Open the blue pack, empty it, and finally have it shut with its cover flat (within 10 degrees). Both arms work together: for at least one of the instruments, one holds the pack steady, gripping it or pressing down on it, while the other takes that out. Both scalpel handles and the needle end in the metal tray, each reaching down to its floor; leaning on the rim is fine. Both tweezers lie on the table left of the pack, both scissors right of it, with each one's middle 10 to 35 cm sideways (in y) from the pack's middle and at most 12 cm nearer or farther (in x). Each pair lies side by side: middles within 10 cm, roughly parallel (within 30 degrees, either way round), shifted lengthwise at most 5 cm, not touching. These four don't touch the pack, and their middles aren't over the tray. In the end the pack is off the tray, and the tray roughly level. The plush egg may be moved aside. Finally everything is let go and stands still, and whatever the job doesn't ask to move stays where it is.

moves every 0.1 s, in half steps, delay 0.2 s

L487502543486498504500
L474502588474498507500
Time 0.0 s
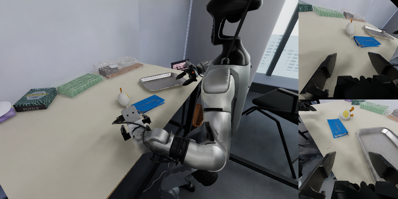C533 R540594453414545477474499597081e614571430 L478599369474537589586467539081e535582316

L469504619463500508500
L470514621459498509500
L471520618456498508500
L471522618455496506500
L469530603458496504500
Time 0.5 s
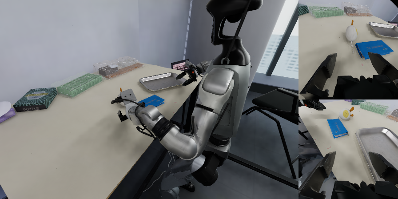C533 R540594453414545477474499597081e614571430 L471597394469551580588482545081e521583328

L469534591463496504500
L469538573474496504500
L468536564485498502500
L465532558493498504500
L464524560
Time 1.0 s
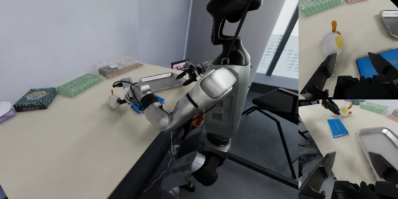C533 R540594453414545477474499597081e614571430 L465603414468566567587493549081e510579349

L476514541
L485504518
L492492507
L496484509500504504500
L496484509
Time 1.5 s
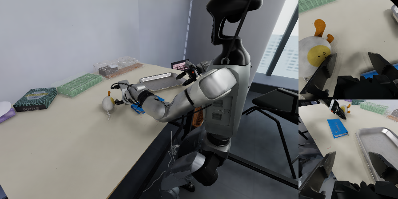C533 R540594453414545477474499597081e614571430 L460608420466567566586494550081e509577357

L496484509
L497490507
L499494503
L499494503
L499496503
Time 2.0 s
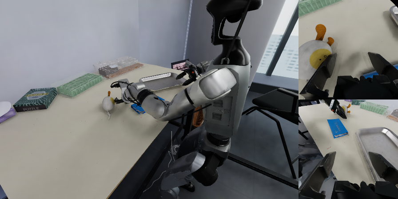C533 R540594453414545477474499597081e614571430 L460606421466567566587496549081e508576357

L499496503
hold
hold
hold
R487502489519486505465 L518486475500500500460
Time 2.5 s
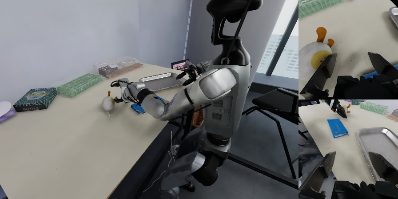C533 R540594453414545477474499597081e613571430 L460606421466567566587496549081e508576356

R472504482537474510465 L534468451500500500460
R463508473552462516478 L549458438503508501460
R461510470554460516495 L556458438504518500460
R462512469555460513500 L560474438503536498464
R462512469555460513500 L565484437503550498480
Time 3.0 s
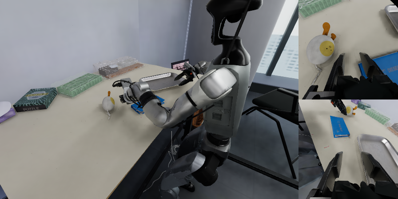C533 R534594449415545473459473587046e611573431 L466601411467567566589498546021e509578346

R464512468555460513500 L566492439503558498500
R464512468553460514500 L572496442505562497500
R464512468555460513500 L567504452505552497500
R462512469555460513500 L558510457506542499500
R462514469555460513500 L547522474506524499500
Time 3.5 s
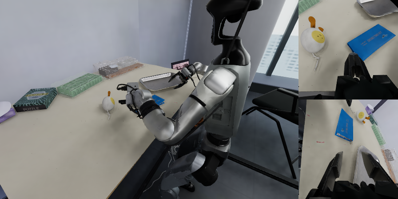C533 R526595442418547468443437553046e605576434 L479601397496568573600497509000e511575329

R464514468553460514500 L536532478504510500500
R464514468553460514500 L520520490
R464514468553460514500 L506508494
R465518470552462513500 L496500498
R468522470548464510500 L497502495
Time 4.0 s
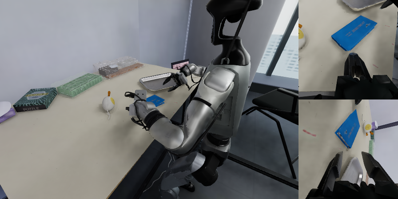C533 R517597435422551465443418506046e597578437 L487605395506566575600494497000e515575322

R472532473529476506500 L497502495
R476542475513488502500 L497502495
R485532483 L495500496
R492514491 L495500496
R496500498 L498500497
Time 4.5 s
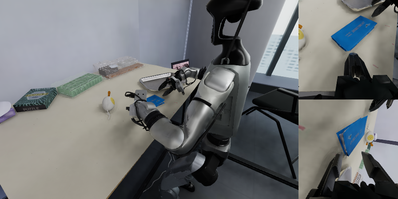C533 R512604429425555464448417481046e591580437 L487606394505566575600495497000e516575322

R495496496
R495496496
R496496498
R496498498
hold
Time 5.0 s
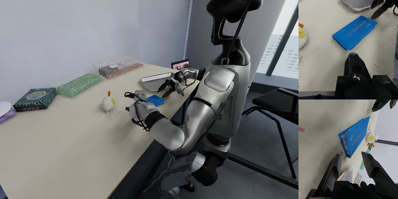C533 R512604429425555464448417480046e590580437 L487606394505566575600495498000e516575322

hold
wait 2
R494508494
R488516491
R484516489
R485510490
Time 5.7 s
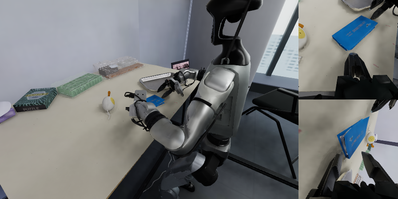C533 R510605428425555463449416480046e589581437 L487606394505566575600495498000e516575322

R488504491
R489502490
R491496494
R495488496
R496472498
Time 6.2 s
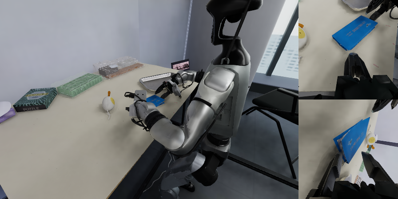C533 R507606426425555464449417480046e587582436 L487606394505566575600495498000e516575322

R496458498
R486448508
R481444519
R485460514
R495482508
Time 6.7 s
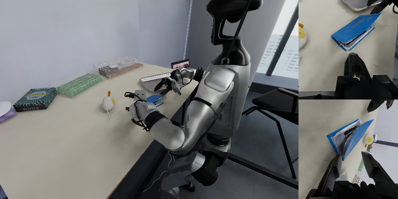C533 R505598427425556464449417479046e585581437 L487606394505566575600495498000e516575322

R500496504
R500496504
R500496504
R499496503
hold
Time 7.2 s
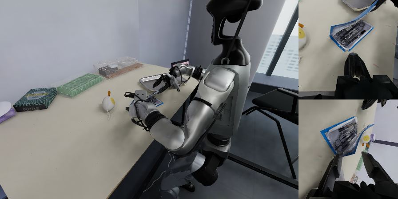C533 R505596428425555463448417480046e583580439 L487606394505566575600495498000e516575322

hold
hold
R496506498486514492500 L494516520
R490514495471530483500 L488532542
R480512494454544474500 L491544538
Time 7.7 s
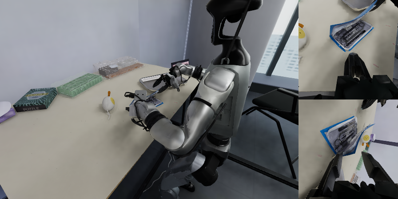C533 R504596428425556464447417482046e583580438 L487606395505565576600494498000e516576323

R474506495447550471500 L498546520
R471496510444554469500 L500530504
R469486526444556469500 L502514503
R466488544445558470500 L502512499
R465496554443558471500 L503512498
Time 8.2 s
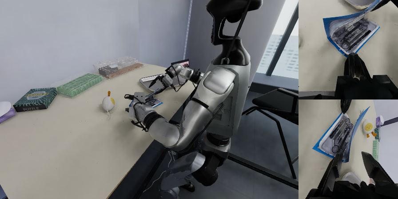C533 R498596430424559471434433534046e576584433 L485611400504564577600495498000e515579327

R469512561442558470500 L503512498
R474520561442558470500 L503512498
R479530555443558471500 L503510498
R483534550446558472500 L503510498
R495532538450554476500 L504510495
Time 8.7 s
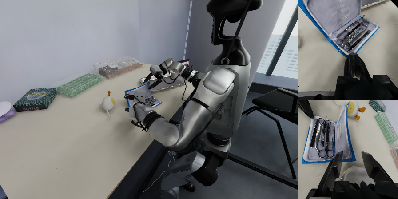C533 R490596444425562477450469581046e565581433 L485611401504564577600496498000e515579328

R504528526454550479500 L504508495
R529512498467534485500 L504508495
R547496476482520490500 L504508495
R555484448496504498500 L502508496
R552482428503494501500 L504508495
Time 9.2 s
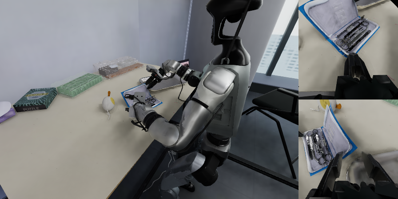C533 R494601449427566481478504598046e562580432 L485611401504564577600496498000e515579328

R529488424505472501500e535510504 L502508496
R506492429505456501500e517492520 L502508496
R491500431502444499500 L502508496
R487506428500440500500 L502508496
R489514439499446498500 L502506496
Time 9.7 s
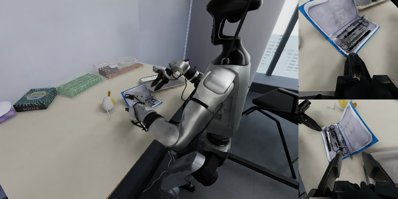C533 R500598436431566469461502592046e568583432 L485611401504564577600496498000e515579328

R490520445502450499500 L502506496
R489534460502468499500e494490509 L502508496
R489544470502484499500e499498503 L502508496
R492534479502494499500 L502508496
R495518484 L502506496
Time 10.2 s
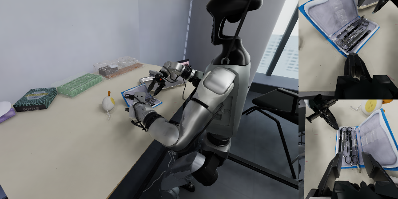C533 R497603426443566451436502577046e566581434 L485611401504564577600496498000e515579328

R499508491 L502506496
R500506493 L502508496
R500504493 L502508496
R500504493 L502508496
R500504496 L502506496
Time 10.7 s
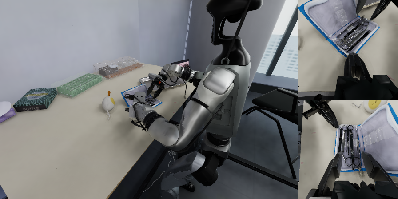C533 R497605424443566451436502577046e566581434 L485611401504564577600496498000e515579328

L502506496
L502508496
L504508495
L502508496
L502508496
L502508496
R496504505499498498468 L502506496
R492510507500498500468 L503506498
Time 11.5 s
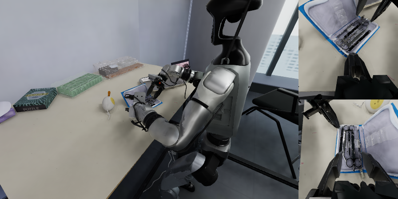C533 R497605424444566450435502576046e566581434 L485611401504564577600496498000e515579328

R493518504500498500480 L502506496
R497524502 L502508496
R497522499 L502508496
R500522500 L502508496
R500512500 L502508496
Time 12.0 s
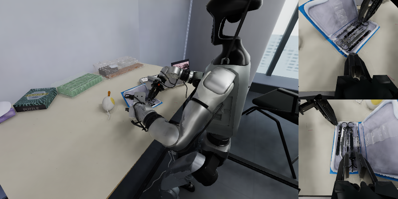C533 R496609425444566450435502576014e565581433 L485611401504564577600496498000e515579328

R500504500 L502506496
L502506496
L502506496
L502508496
L502508496
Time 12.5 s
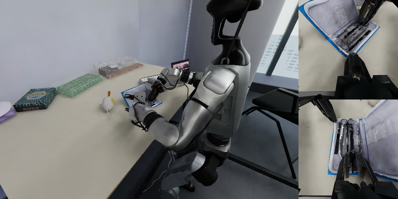C533 R496611425444566450435502576014e565581433 L485611401504564577600496498000e515579328

L502508496
L503506498
L503506498
L502506496
L502508496
L502508496
L502508496
R500500500498500501486 L502508496
R498500501498500501486 L502506496
R498500501500500500492 L502506496
R499500503500502500492 L502508496
R500500500500500500492 L502508496
R500488500 L502508496
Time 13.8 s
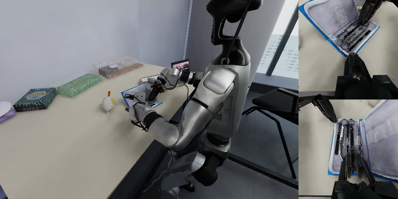C533 R496611424444566450434502575008e565581433 L485611401504564577600496498000e515579328

R500476500 L505506497
R500450500 L502486496
R500432504 L502468496
R502450503 L502470496
R501476502 L501474502
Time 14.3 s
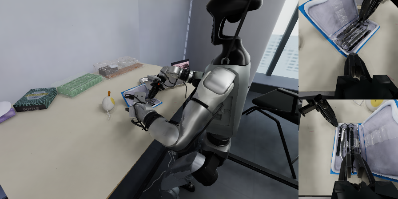C533 R495604424444566449434502575008e565580434 L485611399504567574600496499000e515579328

R503496501 L499474510509504504500
L496476509508502505500
L496478509508502505500
L497478511508502505500
L498482508507502503500
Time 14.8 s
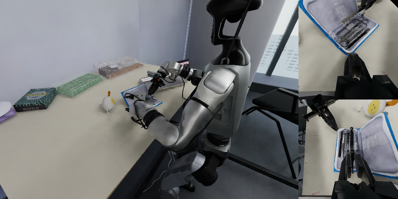C533 R496601424444566449434502575008e564579435 L486610399504568573600495499000e514578327

L497486507
L498492504
L499496503
hold
hold
